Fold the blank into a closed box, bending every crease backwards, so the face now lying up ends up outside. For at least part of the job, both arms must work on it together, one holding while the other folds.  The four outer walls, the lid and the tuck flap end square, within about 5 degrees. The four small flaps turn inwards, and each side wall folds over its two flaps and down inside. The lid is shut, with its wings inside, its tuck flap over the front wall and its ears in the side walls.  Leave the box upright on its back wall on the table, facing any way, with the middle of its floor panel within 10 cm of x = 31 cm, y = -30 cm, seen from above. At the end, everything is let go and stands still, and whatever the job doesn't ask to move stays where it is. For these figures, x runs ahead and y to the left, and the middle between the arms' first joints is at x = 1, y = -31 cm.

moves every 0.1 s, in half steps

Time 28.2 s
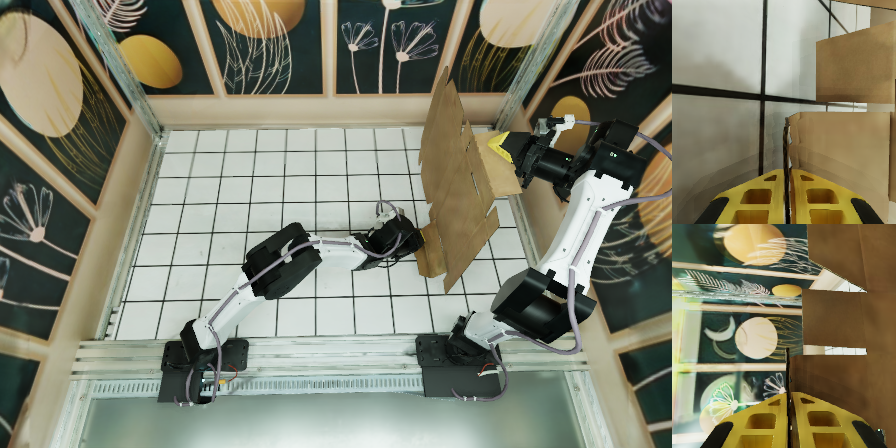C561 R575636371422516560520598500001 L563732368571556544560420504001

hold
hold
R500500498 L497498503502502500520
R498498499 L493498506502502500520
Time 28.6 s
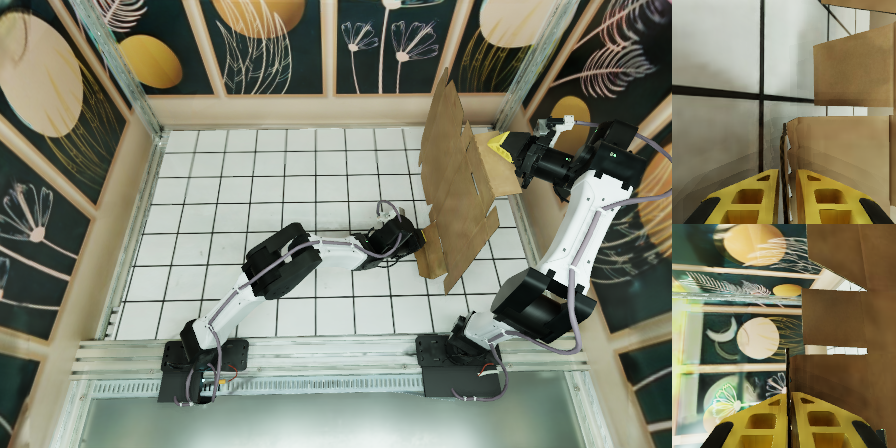C561 R575636371422516560518598498001 L563732368571556544561421501013

R496494499 L488498511500500498533
R494492500504500493500 L485498514497496497520
R487462499508500492500 L486496512496496493510
R483434498512498489500 L484504508493494496500
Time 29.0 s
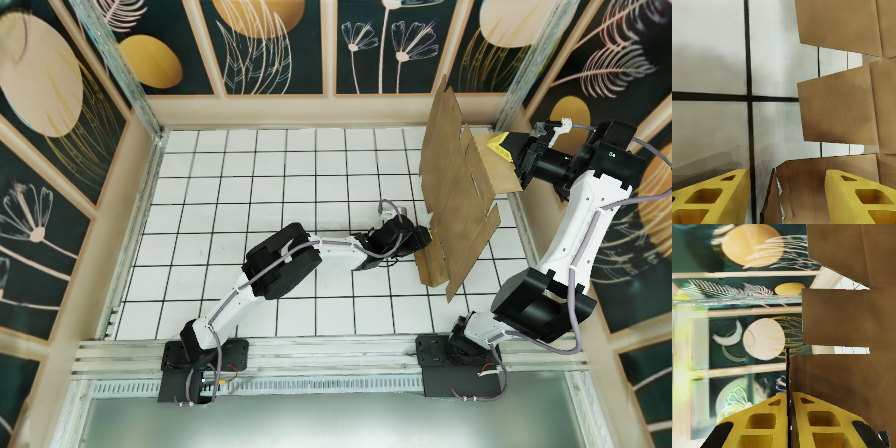C561 R575635371421516559514599492001 L564731368572554543561420498039

R479406499515498486500 L484504508492494492500
R479392499517500485500 L484504508492494492500
R460426504507500488500 L494494508492494485500
R440448507505500486500 L499496502488494485500
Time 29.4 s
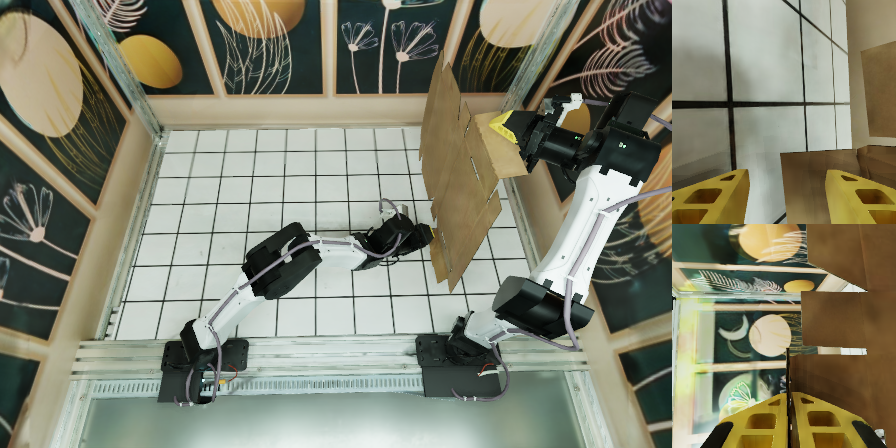C561 R569622370420516558516599495001 L565729368575550544557418496039

R449470509506502484500 L501494504488494485500
R446474508513506480500 L499488504487494483500
R442480509515510480500 L495484505487494481500
R438486514515510480500 L493482506487494481500
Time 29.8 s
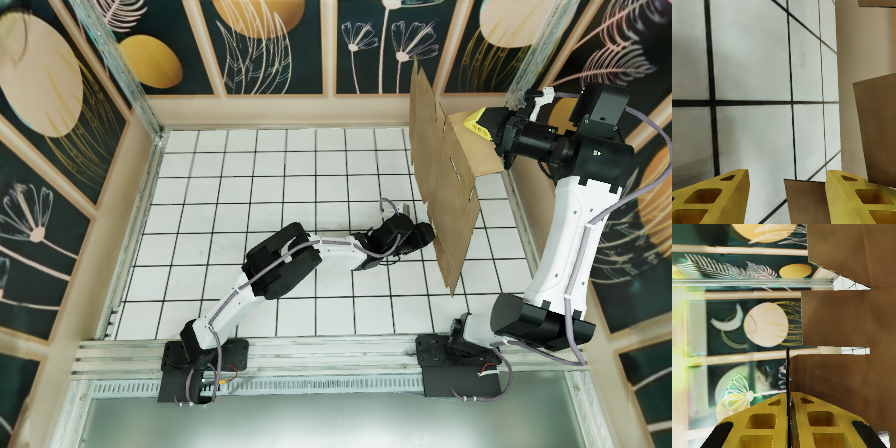C561 R556620368418521553520598493001 L567727368578546543553415496039

R437482518517512479500 L491478504488492478500
R440482524517516479500 L489474507488492478500
R444482525518518481500 L487472507488492478500
R453496525518518483500 L479456507490492476500
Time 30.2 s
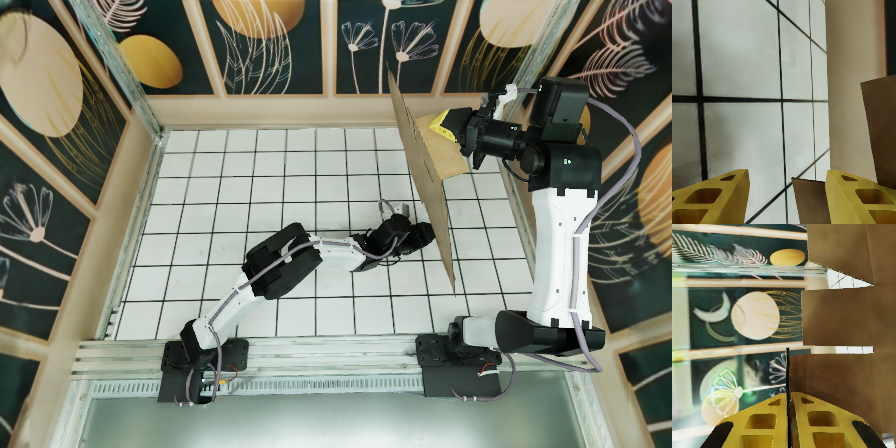C561 R542622367418527551527596492001 L567726367580542543548412497039

R461508524520520482500 L470442510489492474500
R463516526523520484500 L461426510491492471500
R461516524525518483500 L461396516493492467500
R461514526525518485500 L463370524496492460500
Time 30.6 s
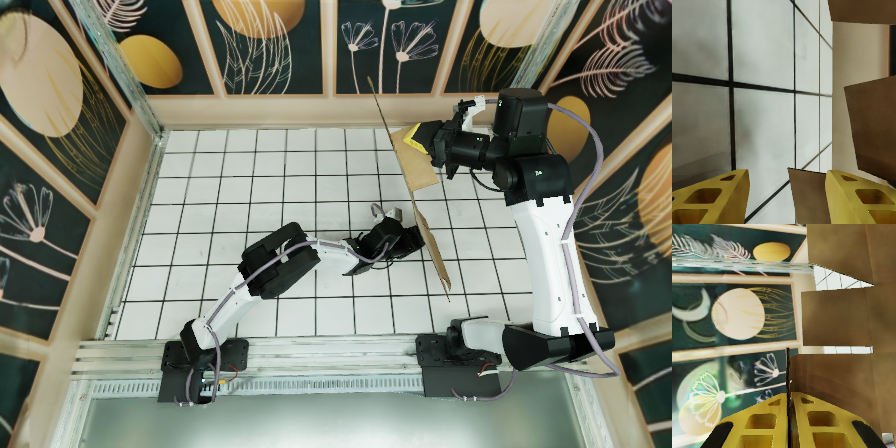C561 R532630366420534550533594490001 L562726366581541541545411499039

R460510529528518487500 L465362524497492457500
R458510531530518486500 L470386518496492462500
R457508532533518485500 L476416510496494468500
R475486533534518489500 L483438506494496475500
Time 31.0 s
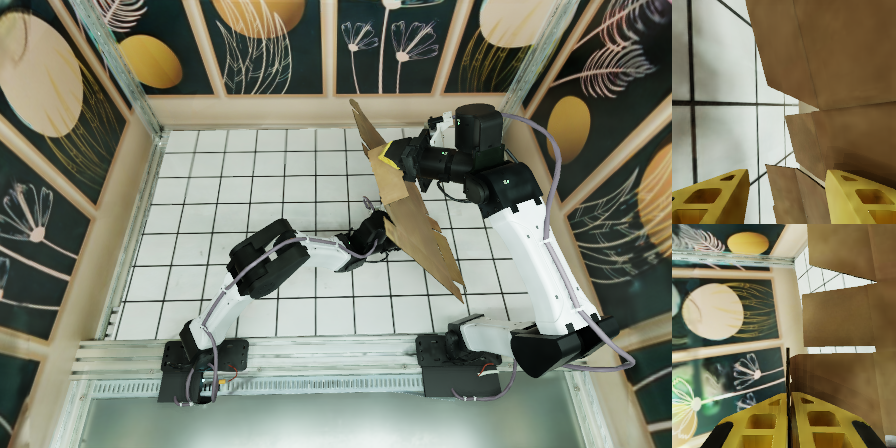C561 R522641365423541548540591487001 L560717368584532543536407498039

R475486533537518491500 L481446505494496475500
R470488535537516492500 L479446507494496475500
R473484530535514493500 L480448509494496477500
R467488531533512493500 L480446509494496477500
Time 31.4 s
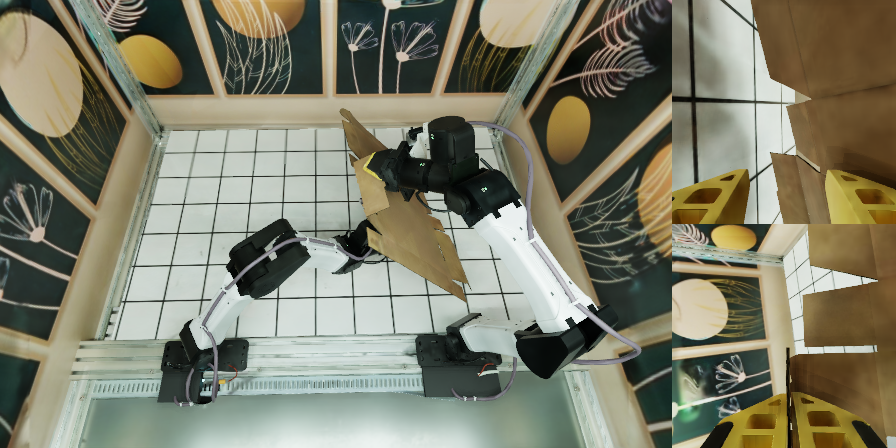C561 R516648365425545549546588489001 L559717367586529543533405499039

R462490537533514493500 L480446509494496475500
R470486537532514496500 L482448509494496477500
R476496537531512492500 L479458507493496479513
R482506544530514490500 L479466507493496481514
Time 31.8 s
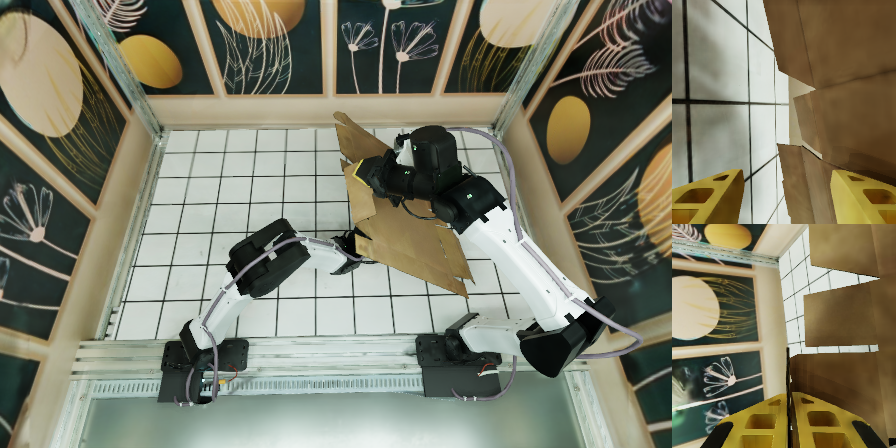C561 R511653364427547551549587491001 L558716368586526543529404498049

R477520541530512486500 L477478508493496481521
R473528540529510484500 L477484508493496481514
R474528542529510482500 L476490510493496481520
R474524542531508484500 L475502508492496484514
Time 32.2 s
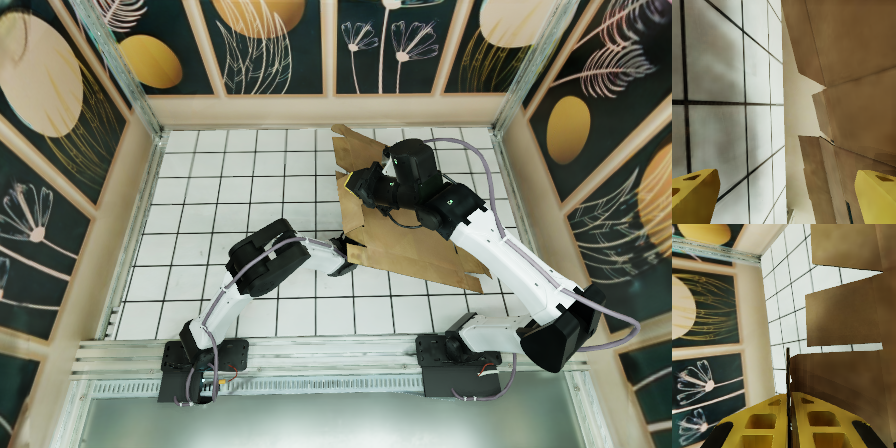C561 R507663363431553550556582490001 L557715368587522544526403497075

R482506542532508488500 L478506510490496486508
R486500541532508490500 L475508508489496488500
R488496540532508490500 L473504507489498490500
R487498538530506490500 L470502506489498490500
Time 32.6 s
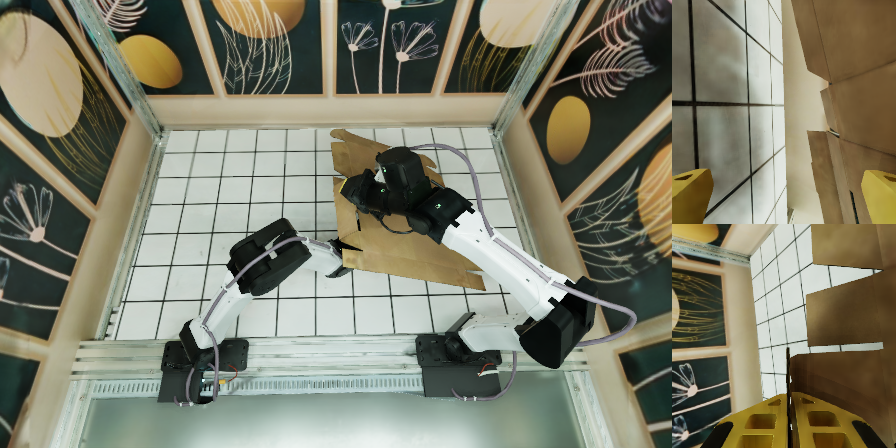C561 R505668364434555551560580491001 L556717368587521544525403497079

R487500538529506491500 L471498507489498490500
R489496538529506491500 L473492507491496490500
R491488537529506493500 L477488506491496490500
R491488535527506493500 L479484507493496487500
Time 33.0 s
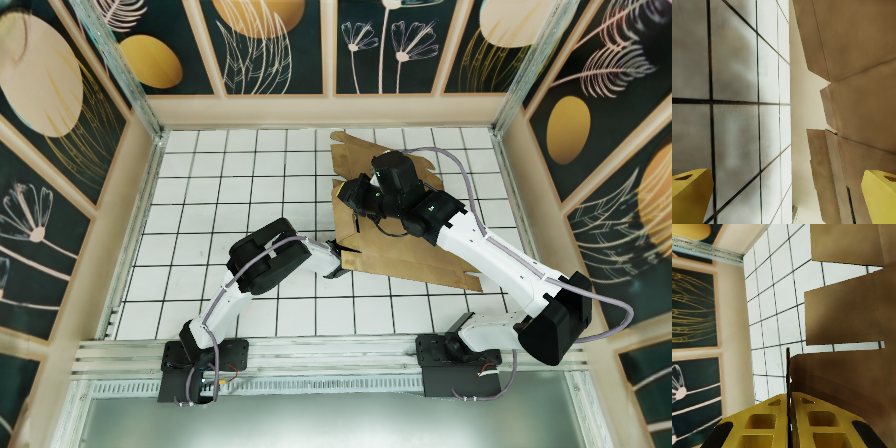C561 R504672364436557552562578492001 L554719368587523543526404498079

R492488535527506493500 L479480507493496487500
R491492535527504493500 L477480508493496487500
R491494535527504493500 L475482508493496487500
R491490535527504493500 L477480508493496487500
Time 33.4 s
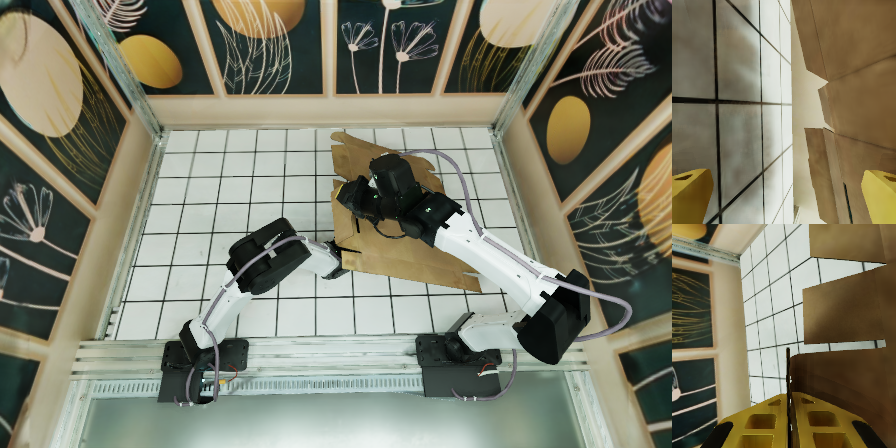C561 R504674364437557552563577492001 L553720367587523543526404498079

R492484535527504493500 L480476509493496487500
R492478533526504495500 L484474508493496487500
R494478533526506495500 L484474508493498487500
R494476533526506495500 L484474508493498487500
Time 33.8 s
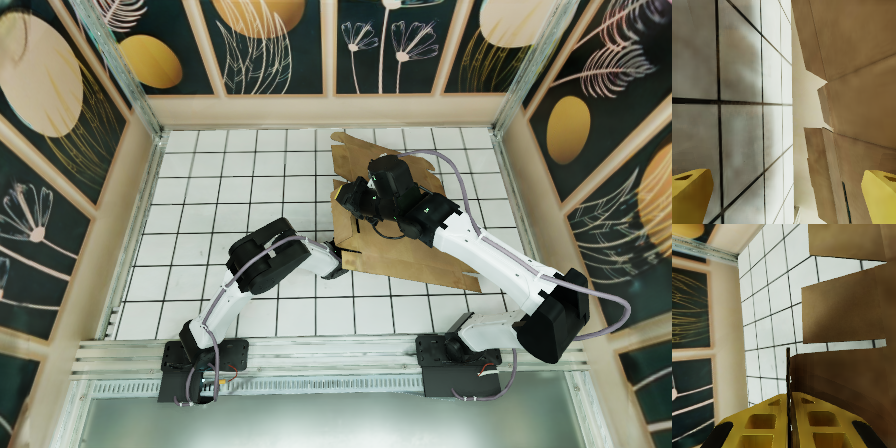C561 R503675364437558552564576493001 L553720368587523543526403499079

R494476533526506495500 L484474508493496487500
R495478530524504498500 L487474507495496489500
R496476526518504499500 L495470503498498490500
R499478519515502502500 L500466500500500492500
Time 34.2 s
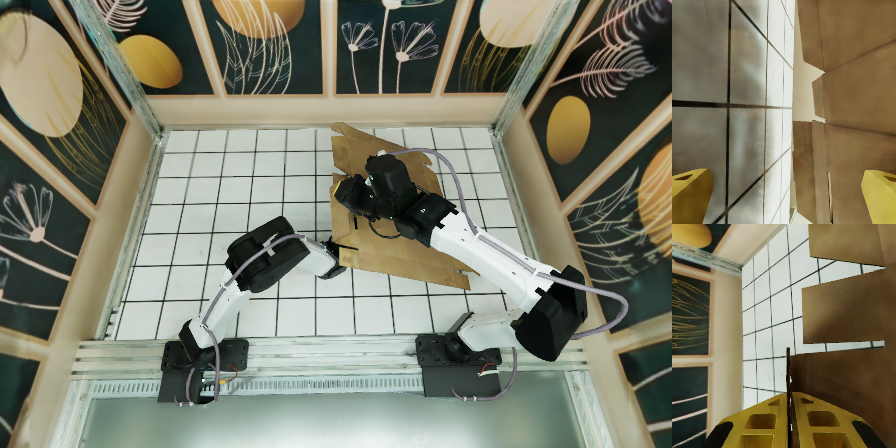C561 R503674367439555558566575498001 L551720369587522544524403503079

R499486511509502502500 L501470498500500494500
R497490505 L502476500
R499496502 L502492500
R500498498 L501504498
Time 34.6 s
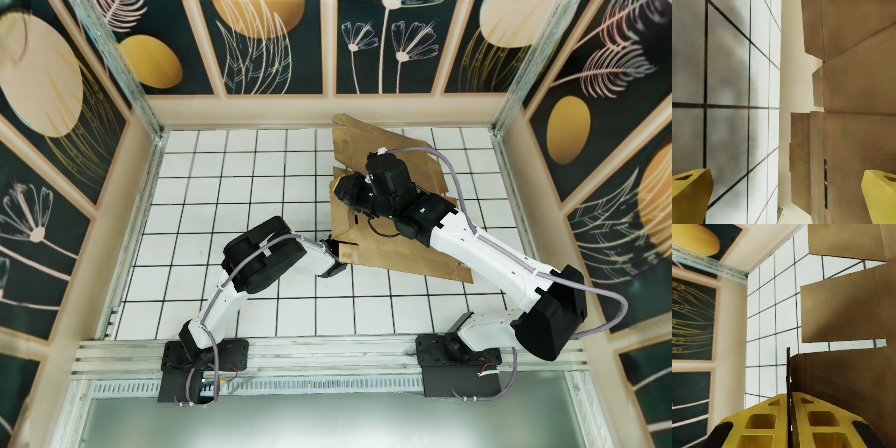C561 R503672369439552560565576500001 L551716369588519544520402502079

L500508498
L500508498
L500508498
L500508498
L500508498
L500508498
L500506500
L500508500
L500506500
R495510497 L477506500
R493520498498500499500 L456506499
R491530498499500496500 L440502499
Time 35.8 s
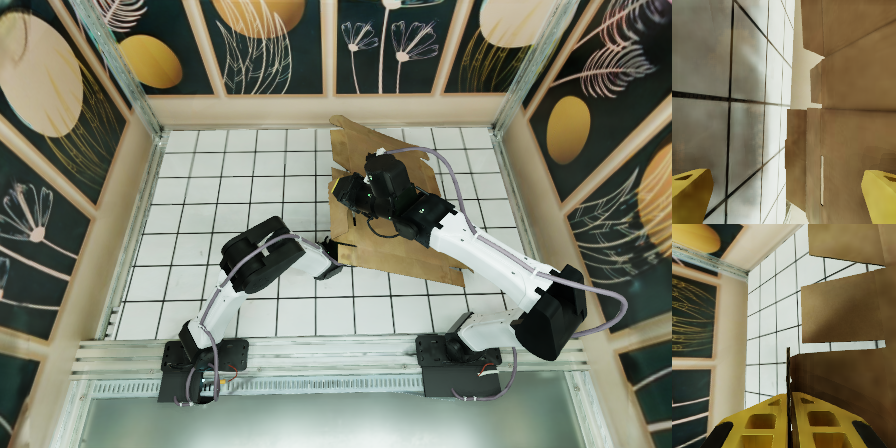C561 R502672368439552559565576501001 L546721367587524544524403505079

R492540502 L437480506505500495500
R493546504499502494500 L440462509510502489500
R494544508499504494500 L442456507512502489500
R479530507501504496500 L435460504512502491495
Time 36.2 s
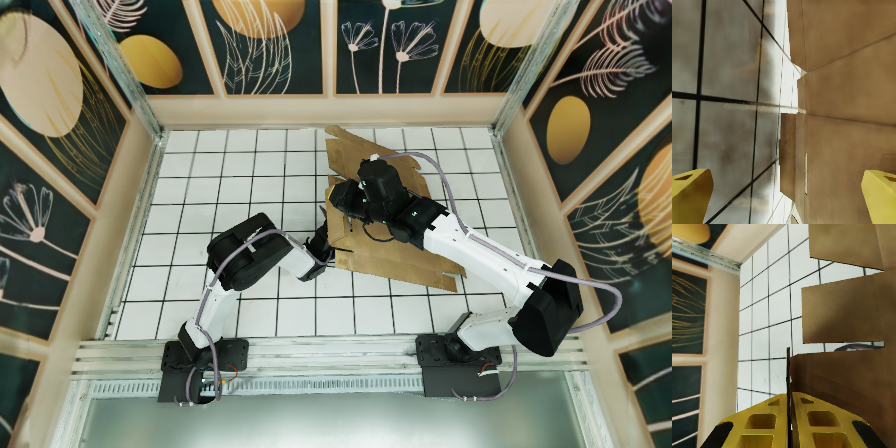C561 R500678367440555558568574500001 L535721368586525544525403507079

R467520508503504495500 L426468502511502493495
R469514508 L441470503511504493500
R466502511504506499500 L439472503511504493493
R462486514504508501500 L436472500511504495495
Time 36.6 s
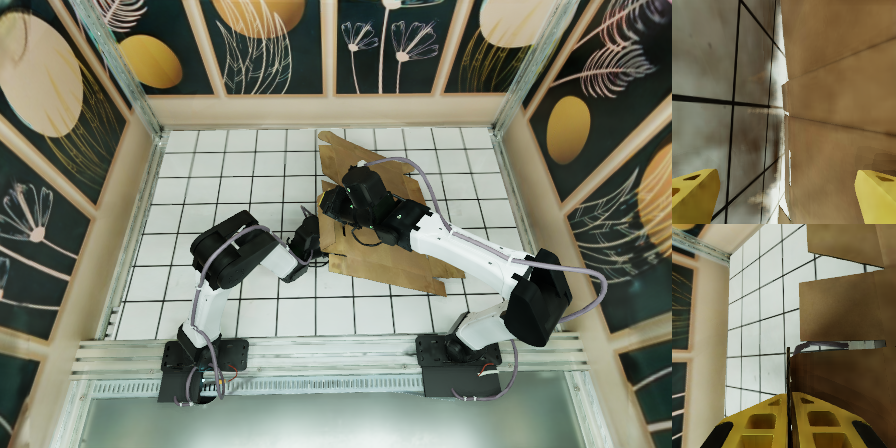C561 R494683366442558557571570501001 L523721368586525545525403507071

R464480513505506503500 L444472498511504495500
R462484514503506503500 L438476501509504496492
R462488514502508501500 L436480500510506498495
R466490513502508501500 L442484498508504498500
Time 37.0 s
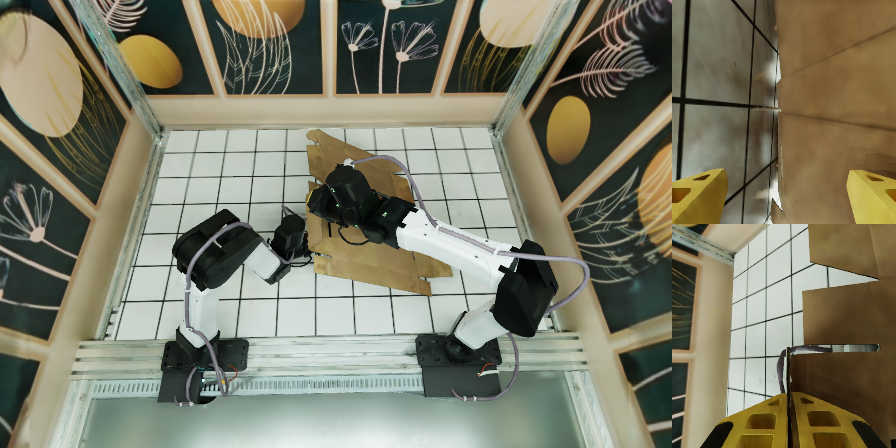C561 R487682367442558557572569503001 L511719368586525545525403506063

R463492509500508502500 L437486497508504498492
R463492509500508500500 L434488494508506500495
R468492510500508500500 L441490495508506500495
R467496508500508498500 L435490498508506500492
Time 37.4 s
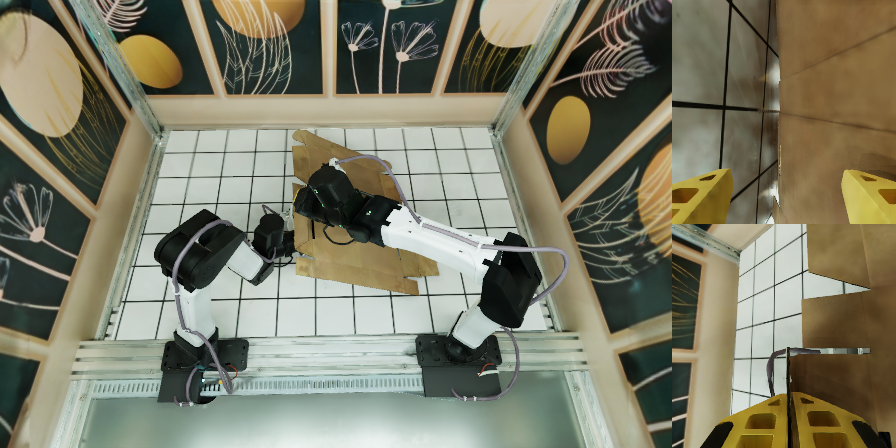C561 R480681367442557558572569504001 L500719368585525546525403506055

R469502506499508496500 L434492494508508500495
R473502509499508496500 L442494492506506500500
R485502508498508492500 L438490491506506507495
R500502508497508488500 L435484490505508511495
